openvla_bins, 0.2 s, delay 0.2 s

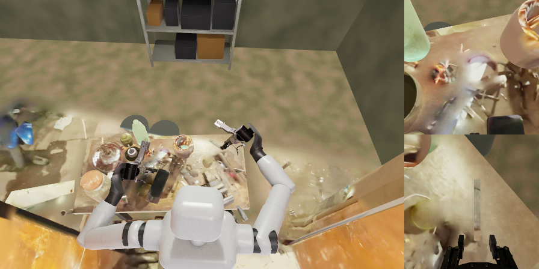R 137 63 1423, -33 26 91, 62 -66 42, 40. L -301 203 1356, 18 9 98, 97 17 -19, 0. Camera 1319, 2 -53 -85

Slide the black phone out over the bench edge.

123 131 141 128 128 128 141 132 135 139 128 129 127 0
